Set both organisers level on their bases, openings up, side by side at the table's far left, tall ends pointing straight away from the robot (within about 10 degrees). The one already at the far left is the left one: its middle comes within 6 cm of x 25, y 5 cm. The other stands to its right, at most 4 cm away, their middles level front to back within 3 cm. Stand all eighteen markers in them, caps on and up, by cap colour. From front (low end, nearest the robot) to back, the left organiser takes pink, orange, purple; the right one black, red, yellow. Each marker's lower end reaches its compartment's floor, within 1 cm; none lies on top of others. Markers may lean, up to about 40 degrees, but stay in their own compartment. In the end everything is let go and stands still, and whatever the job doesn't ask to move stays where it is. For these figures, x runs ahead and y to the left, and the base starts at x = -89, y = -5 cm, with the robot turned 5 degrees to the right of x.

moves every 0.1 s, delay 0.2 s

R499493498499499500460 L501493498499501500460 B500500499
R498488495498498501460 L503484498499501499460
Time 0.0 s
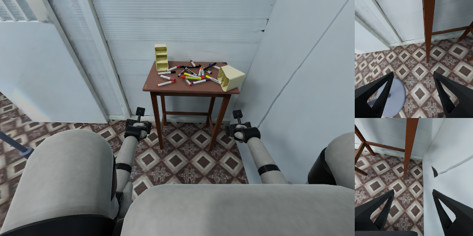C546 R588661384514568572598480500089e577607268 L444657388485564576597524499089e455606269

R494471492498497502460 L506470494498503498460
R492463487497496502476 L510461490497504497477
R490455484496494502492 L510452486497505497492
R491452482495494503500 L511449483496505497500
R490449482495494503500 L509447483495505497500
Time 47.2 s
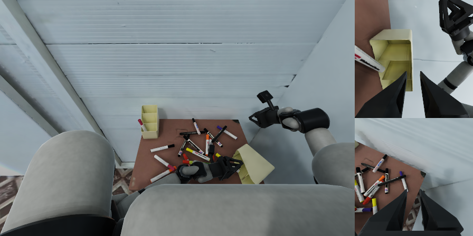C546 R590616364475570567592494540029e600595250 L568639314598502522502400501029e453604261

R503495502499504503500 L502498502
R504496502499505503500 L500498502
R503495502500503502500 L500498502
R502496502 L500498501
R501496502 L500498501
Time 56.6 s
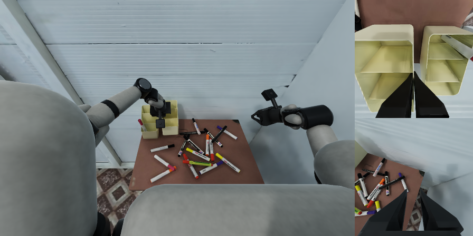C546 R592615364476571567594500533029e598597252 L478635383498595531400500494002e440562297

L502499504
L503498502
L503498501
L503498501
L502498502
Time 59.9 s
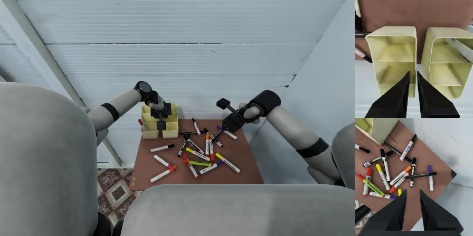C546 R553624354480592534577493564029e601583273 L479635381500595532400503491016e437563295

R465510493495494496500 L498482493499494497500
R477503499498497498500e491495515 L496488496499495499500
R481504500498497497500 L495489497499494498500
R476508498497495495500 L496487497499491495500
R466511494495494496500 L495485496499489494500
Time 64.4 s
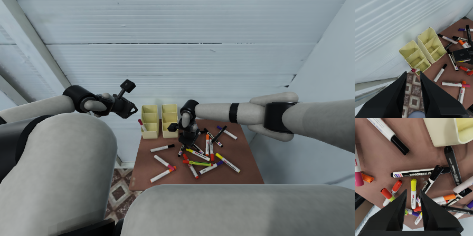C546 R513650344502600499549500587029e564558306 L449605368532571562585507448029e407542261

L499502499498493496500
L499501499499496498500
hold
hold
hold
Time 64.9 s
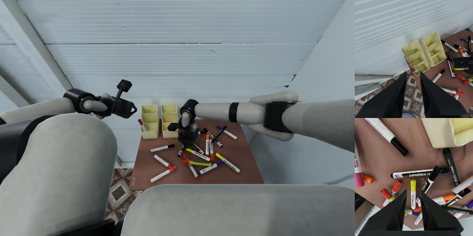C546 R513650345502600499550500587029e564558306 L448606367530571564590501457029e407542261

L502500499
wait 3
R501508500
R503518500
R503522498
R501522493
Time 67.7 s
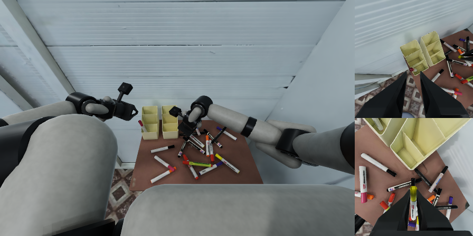C546 R508632361480591538567484572014e576578298 L449607369531571564590499457029e408542264

R479458531514507511490
R480457534515508511490
R479462531514508511490e475512496
R479462531514508511490
R478462531514507512490
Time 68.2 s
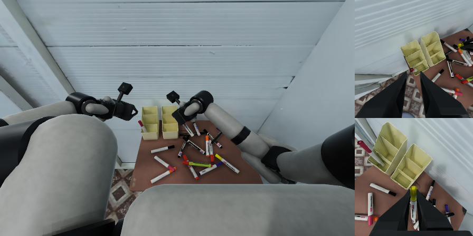C546 R500617374473577558578482560014e568588293 L449608369530571564590500457029e408542264

R479465531514507511490
R485473530514509510490e471508495
R485476528513509511490e469509493
R484482521511506511490
R488487517509505509490
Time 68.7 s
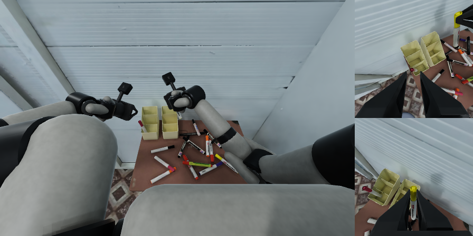C546 R490600390469552580588484544014e556591292 L449608369530571564590500457029e408542264

R494491514508505506490e479506491
R498495508504504503490e480507490
R495497505504503505490
R495497507506504506490
R497499508506504505490
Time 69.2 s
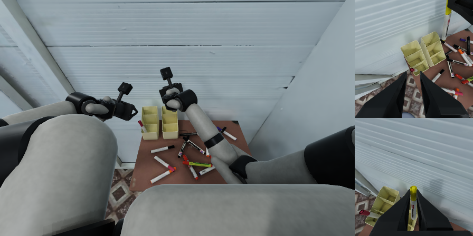C546 R486595396470537588592489537014e546595289 L449608369530571564590500457029e408542264

R499500507505504504490e480506487
R500499507507505506490e476507484
R496502505508505509490
R497505503505503505490
R501504502503503503490
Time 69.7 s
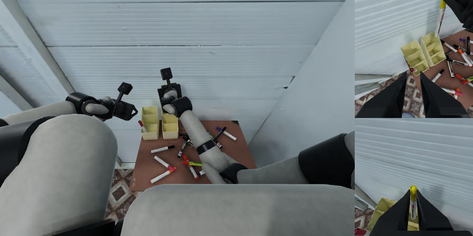C546 R483594399472521594595495529014e539597284 L449608369530571564590500457029e408542264

R503499503504504503490e481502488
R502500502502503502490e482502489
R499504499
hold
hold
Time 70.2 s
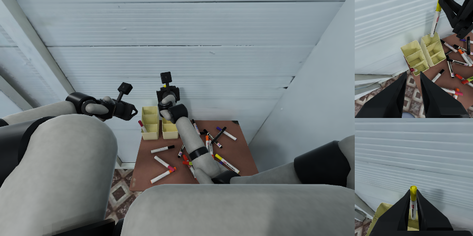C546 R484596400476517596597496525014e534598280 L449608369530571564590500457029e408542264

hold
R500505500
R500510500
R499524499
R499533499e488502489
R500539499e486502489
R499538498
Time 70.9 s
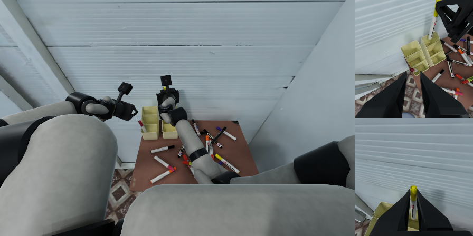C546 R484603400475516596597496525014e533598280 L449608369530571564590500457029e408542264

R498523499
R500522501
R500527501
R500522500e493497500
R501515501e493496501
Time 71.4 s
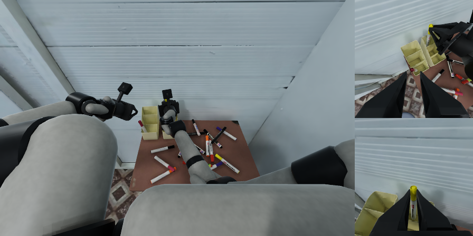C546 R483620399475517595597498525014e530599278 L449608369530571564590500457029e408542264

R499511502
R497512501
R500509501
R500499503501500499514
R499493504501500499511
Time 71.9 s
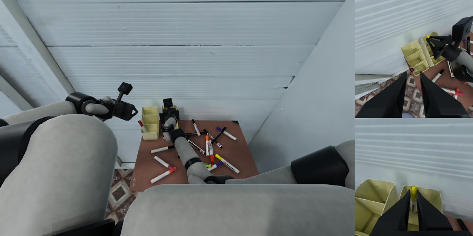C546 R484630399475518595597498526013e529598279 L449608369530571564590500457029e408542264

R500493503501501500508
R501495502
R501497501
R501498501
R501493499
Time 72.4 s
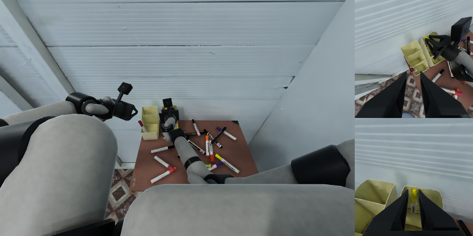C546 R483629399475517595597497526023e529598278 L449608369530571564590500457029e408542264

R502490497
R505484493497499498500
R506485488494498497500
R510488484490497496500e502510478
R506499488491497497500e503506488 Le500499500
R508497489491497497500
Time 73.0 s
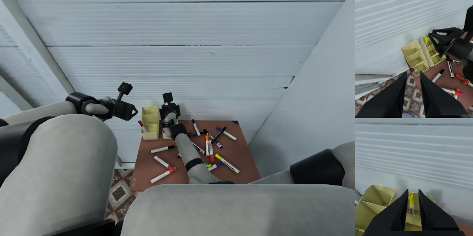C546 R485620396474524593596495528023e530601275 L449608369530571564590500457029e408542264

R504500491493497497500e511503499 Le500499500
R511492490491497496500
R516495484486495493500
R524494480485494493500
R526498477484493493500
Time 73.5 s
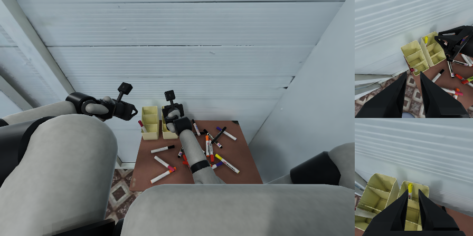C546 R492620389472546584594493535023e536603272 L449608369530571564590500457029e408542264

R517500484490495496500
R517500486492496496500
R521505479488495495500
R522502482490496495500
R522502483491496495500
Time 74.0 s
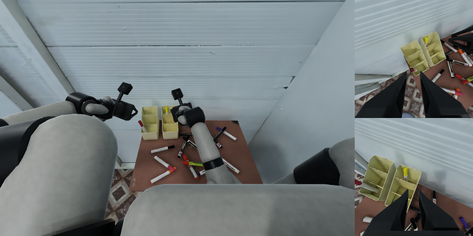C546 R502621381471564571590493543023e544604273 L449608369530571564590500457029e408542264

R525506479488495495500
R526505480489496495500
R527505481489496495500
R526507479488495495500
R528507481489496495500
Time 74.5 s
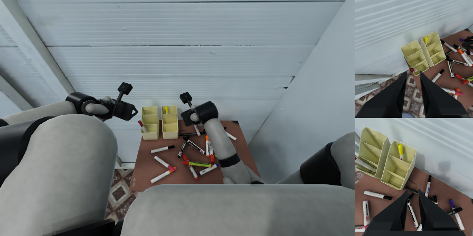C546 R514625370473580553586495551023e560602276 L449608369530571564590500457029e408542264

R528507480489496495500
R528508478489496495500
R534508482490497492500
R534511482488496492500
R534513480487496492500
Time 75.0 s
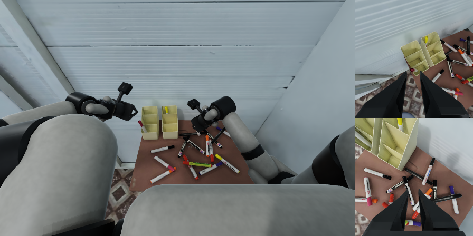C546 R526630360475591534581500559023e578595281 L449608369530571564590500457029e408542264

R531510483490497492500
R529512482489496492500
R529515479486495492500
R526510486489497493500
R523509486488496494500
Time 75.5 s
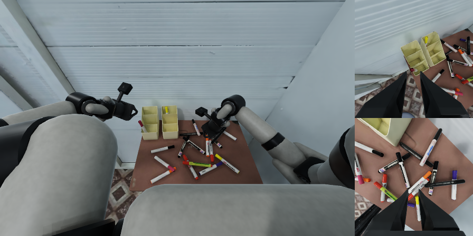C546 R539637352485598514577503564023e590584286 L449608369530571564590500457029e408542264

R520512483485495494500
R517508490490497495500
R516505496492497495500
R511507494490496495500e495463521
R512508494490497495500e491465521
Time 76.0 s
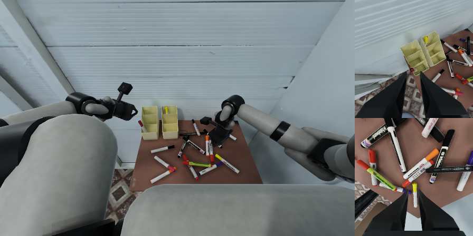C546 R547643345494600493573509568023e593571292 L449608369530571564590500457029e408543264

R506502500493498497500
R500501503496498498500
R499503500496498499500
R500505496495498499500e489484510
R501503498497499499500e490483509
